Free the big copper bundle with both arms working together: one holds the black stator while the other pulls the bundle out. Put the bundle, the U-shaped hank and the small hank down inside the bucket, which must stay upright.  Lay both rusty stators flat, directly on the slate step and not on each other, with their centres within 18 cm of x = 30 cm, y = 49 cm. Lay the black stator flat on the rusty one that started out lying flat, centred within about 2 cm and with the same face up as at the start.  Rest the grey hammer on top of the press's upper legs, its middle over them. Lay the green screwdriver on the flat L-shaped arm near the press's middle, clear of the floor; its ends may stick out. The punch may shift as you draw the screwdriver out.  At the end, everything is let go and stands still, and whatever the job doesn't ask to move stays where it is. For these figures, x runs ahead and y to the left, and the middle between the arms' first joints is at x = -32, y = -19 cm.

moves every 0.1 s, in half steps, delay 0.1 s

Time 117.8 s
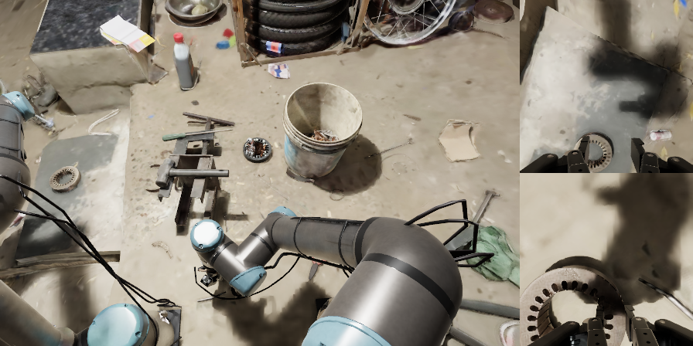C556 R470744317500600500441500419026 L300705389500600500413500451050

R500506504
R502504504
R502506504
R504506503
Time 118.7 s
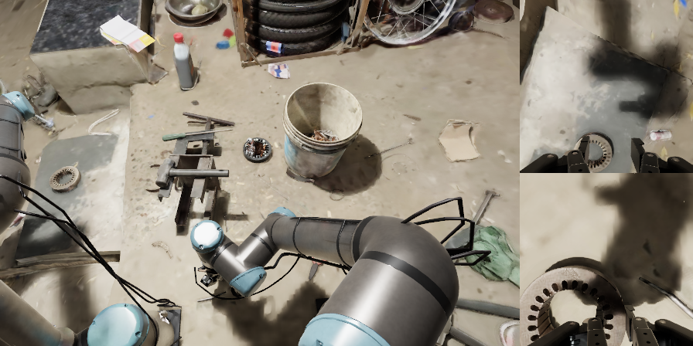C556 R470745317500600501441500419026 L300705389500600500413500451050

hold
hold
R499498503500500500522
R499498503500500500522
R499498503500500500522
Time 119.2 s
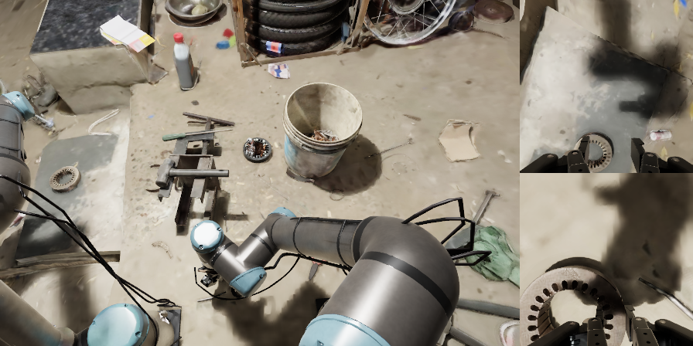C556 R470745317500600501441500419026 L300705389500600500413500451050

R499498503500500500522
R501472502500500500515
R501446502
R486408508500494500500
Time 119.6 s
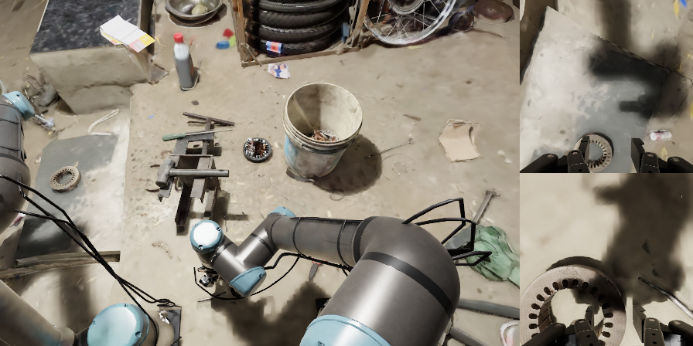C556 R469744317500600501441501419048 L300705389500600500413500451050

R472378515500490500500
R436372530500478500500
R407372543500470500500
R383378554499462498494
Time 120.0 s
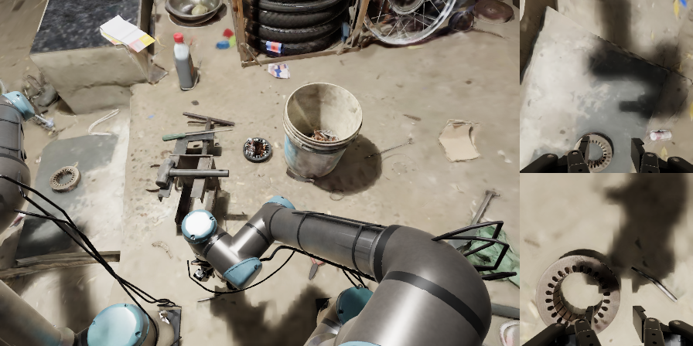C556 R466731319500600501445501417048 L300705389500600500413500451050

R368384559499456498494
R398416546499466498492
R392418549499464498490
R389416551497462499500
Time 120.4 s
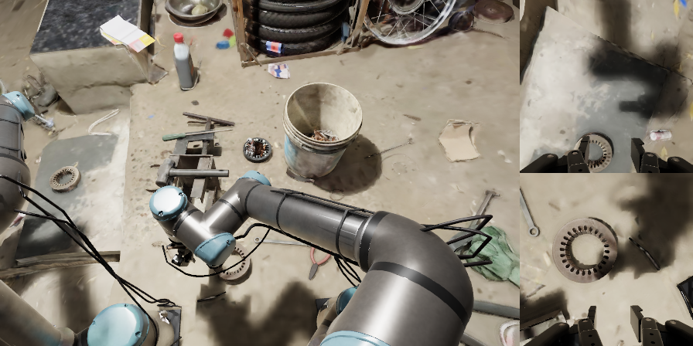C556 R452718325500600501458501409042 L300705389500600500413500451050

R375408556497458499500
R365400561497454499500
R359396562498452501500
R392422549500464500500
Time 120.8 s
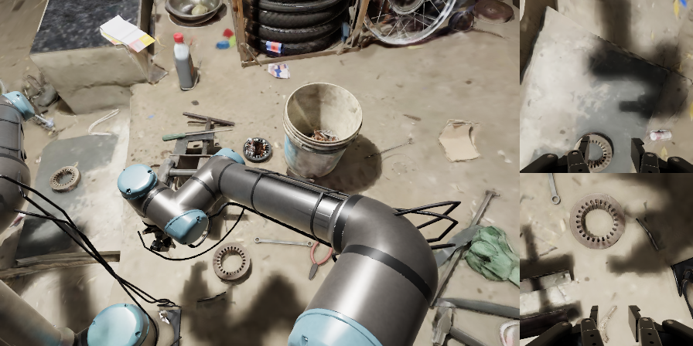C556 R437707332500600500474500403038 L300705389500600500413500451050

R392420549500464500500
R401428544499468498500
R401428544499468498500
R425446534499474498500
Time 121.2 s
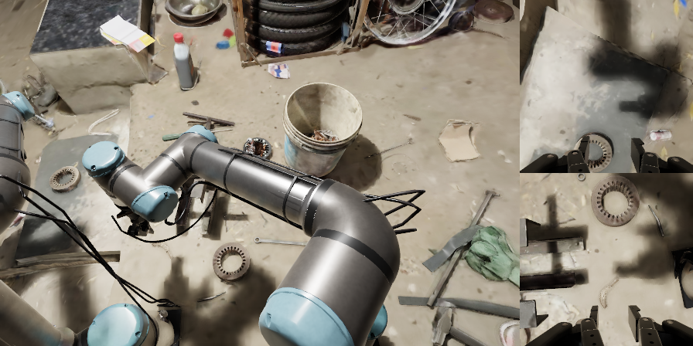C556 R423697338500600500490500401038 L300705389500600500413500451050

R449464523499482498500
R474482514500490500500
R488492507
R496498505
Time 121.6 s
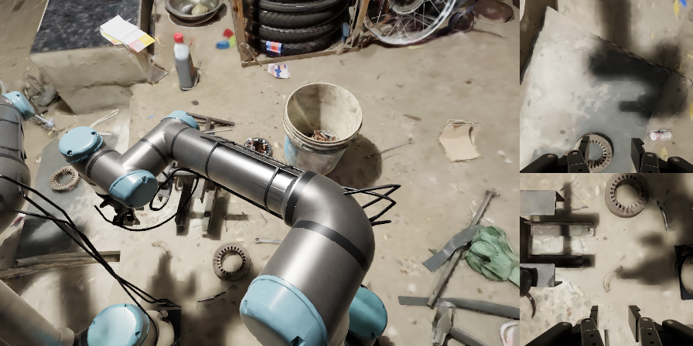C556 R416691341500600500498500400038 L300705389500600500413500451050

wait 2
R496524505
R490584510
R484664513
R487740509
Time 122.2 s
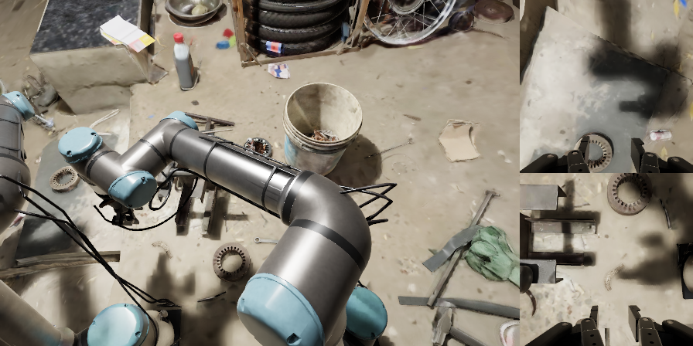C556 R414694342500600500499500400038 L300705389500600500413500451050

R492708506
R504732498
R515724490
R520694487
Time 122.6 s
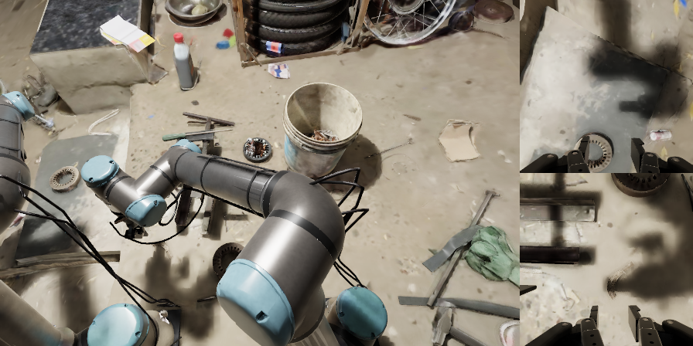C556 R413720343500600500499500400038 L300705389500600500413500451050

R518642488
R513588491
R511548494
R505524497
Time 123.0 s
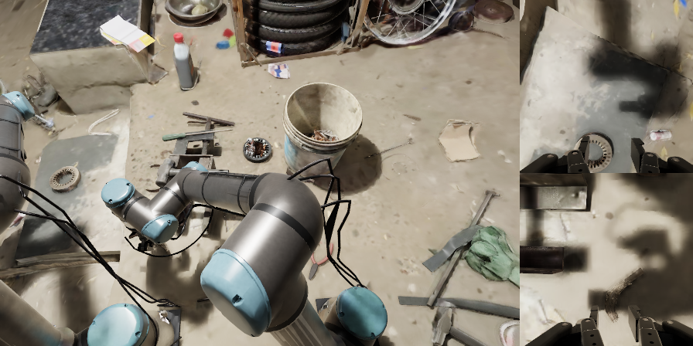C556 R415739342500600500499500400038 L300705389500600500413500451050

R504512498
R504508498
R504504498
R504504498
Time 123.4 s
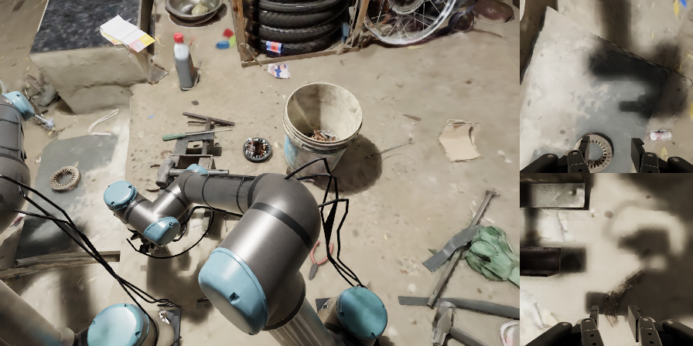C556 R415741342500600500499500400038 L300705389500600500413500451050

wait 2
R503504501
R501506502500502500500
R501506502
R501508502500504500500
R501508502500506500500
R501508502500506500500
R502508504
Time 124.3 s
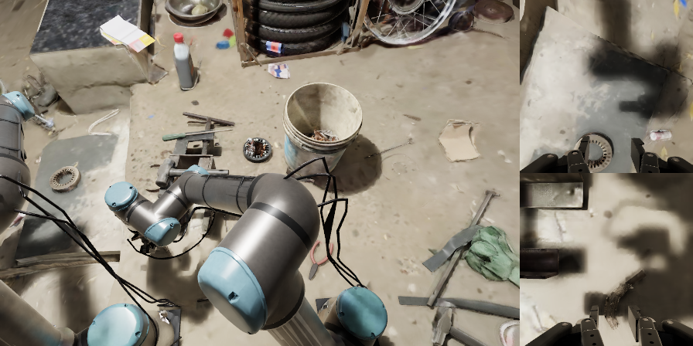C556 R415742342500600500498500400038 L300705389500600500413500451050

R502508504
R502508504500504500500
R501508502
R501510502
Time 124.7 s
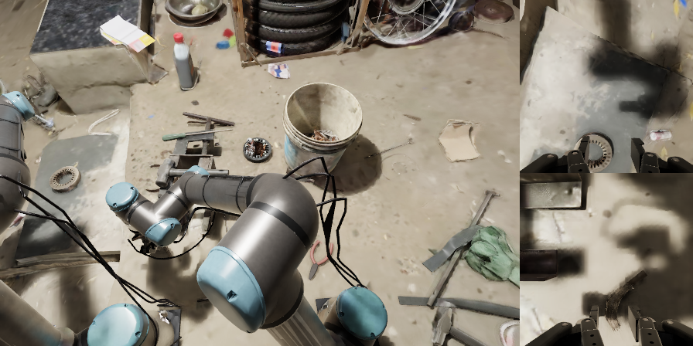C556 R415743342500600500496500400038 L300705389500600500413500451050

R501508502
R501508502
R501508502
R501506502
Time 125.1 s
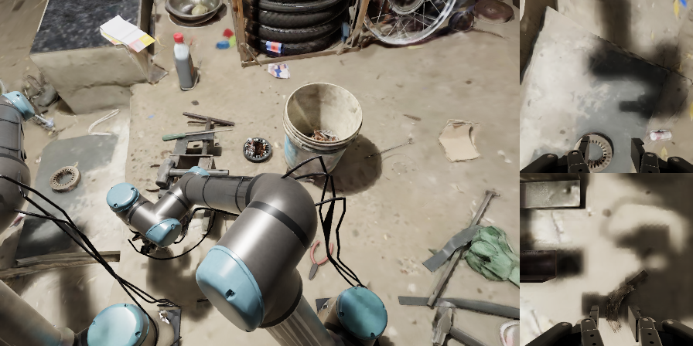C556 R415744342500600500495500400038 L300705389500600500413500451050

R500508500
R500508500
R500508500
R500508500
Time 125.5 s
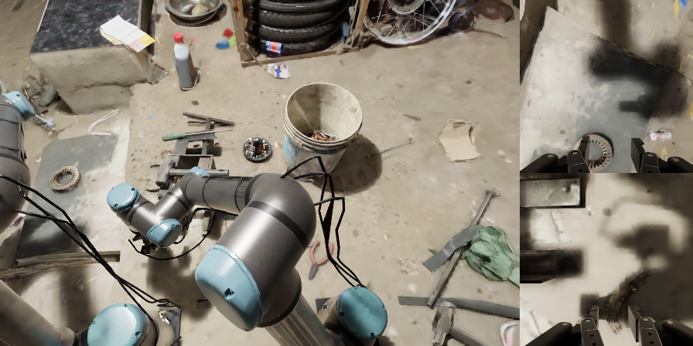C556 R415745342500600500495500400038 L300705389500600500413500451050

R500506500
R500508500
R500508500
R500506500
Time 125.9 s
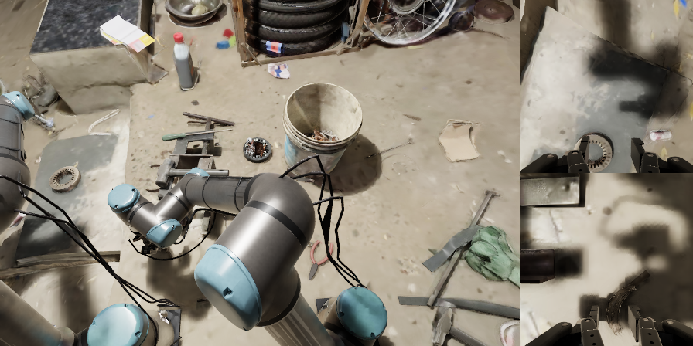C556 R415745342500600500495500400038 L300705389500600500413500451050

R502506499
R502506499
R502508499
R500508500
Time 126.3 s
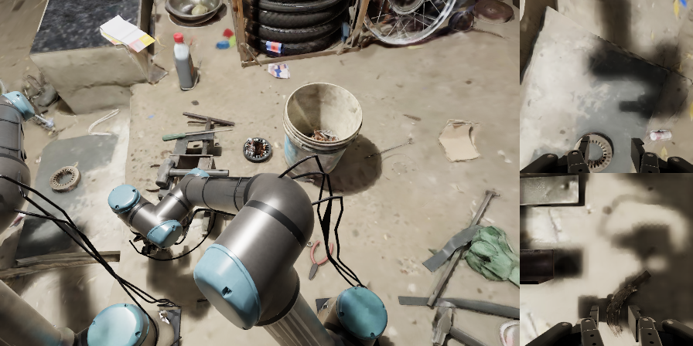C556 R415746342500600500495500400038 L300705389500600500413500451050

R500508500
R500508500
R500508500
R500508500
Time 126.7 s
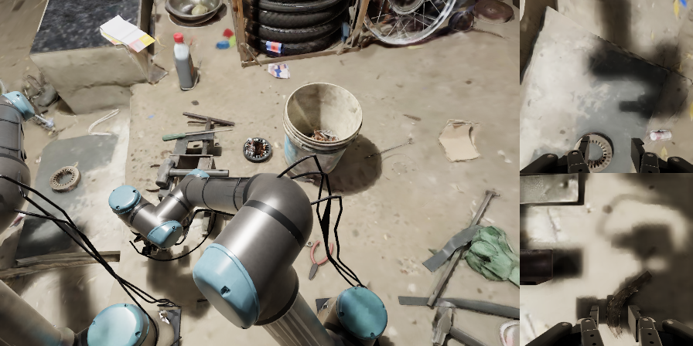C556 R415747342500600500495500400038 L300705389500600500413500451050

R500500500
hold
R502498499
R502496499
R501494497
R499492498
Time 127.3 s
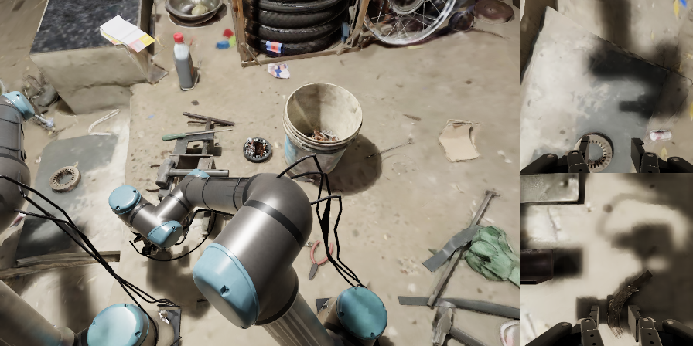C556 R415747342500600501495501400038 L300705389500600500413500451050

R500490500
R498492501
R498490501
R498488501
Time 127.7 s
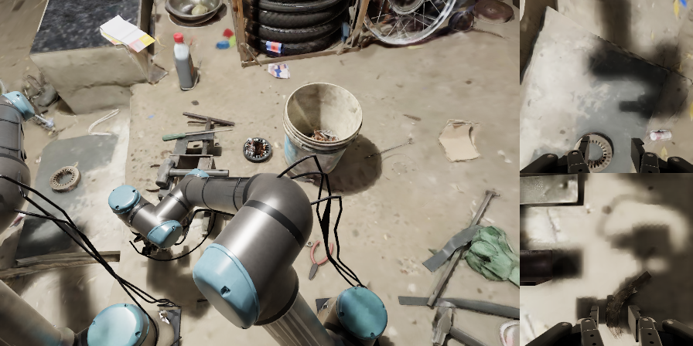C556 R415747342500600500495500400038 L300705389500600500413500451050

R498490501501500502463
R498490501501500502463
R498492501501500502463
R498494501
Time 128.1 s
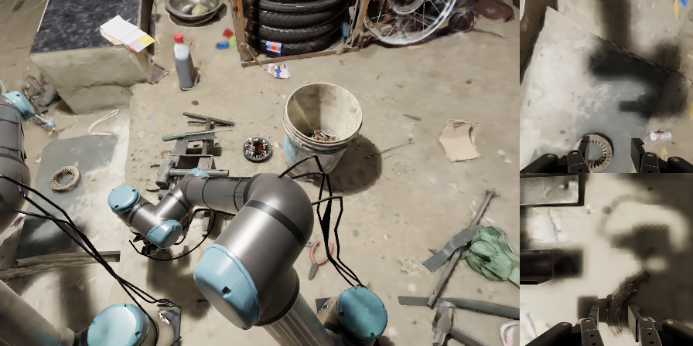C556 R415746342500600500495500400031 L300705389500600500413500451050

R498496501500500500477
R498496501500500500488
R500496500500500500488
R500496500500500500488
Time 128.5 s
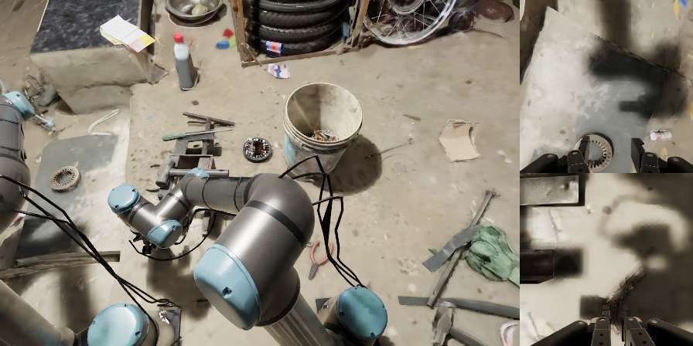C556 R415746342500600501495501400012 L300705389500600500413500451050

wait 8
R500476500
R500452500
R519418492500498500490
R537388485500496500490
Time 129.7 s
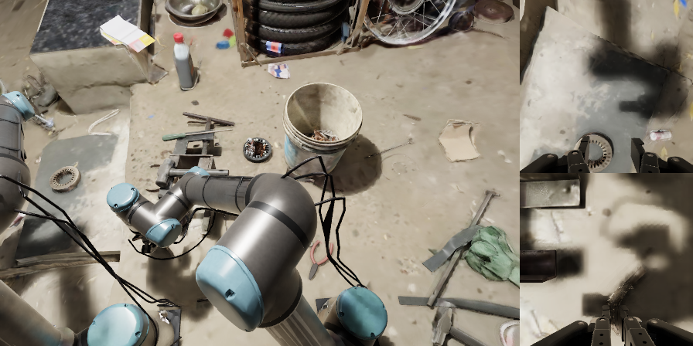C556 R415743342500600501495501400012 L300705389500600500413500451050

R557370476500492500490
R574358469500492500490
R583356464499490498490
R588352462499490498490
